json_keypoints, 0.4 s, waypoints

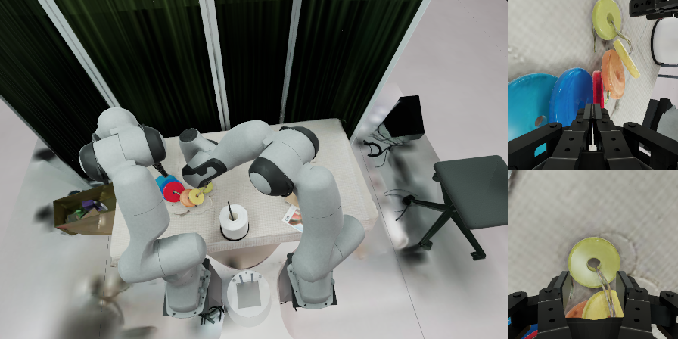R 411 192 85, 0 0 -100, -74 -68 0, 42. L 440 370 100, -52 -50 -69, -54 -43 72, 1. Camera -199 -13 1188, 50 -3 -86, -6 -100 0
{"right": {"points": [411.1, 191.4, 205.2, 433.8, 212.8, 85.2, 388.1, 170.9, 85.1]}, "left": {"points": [502.5, 430.3, 182.7, 433.8, 365.5, 107.9, 445.3, 374.7, 92.3]}}

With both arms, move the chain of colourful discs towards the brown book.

{"right": {"points": [408.8, 190.2, 207.0, 431.8, 211.6, 87.1, 386.4, 169.3, 86.9]}, "left": {"points": [495.5, 445.4, 193.4, 424.7, 381.6, 119.8, 434.9, 390.6, 104.9]}}
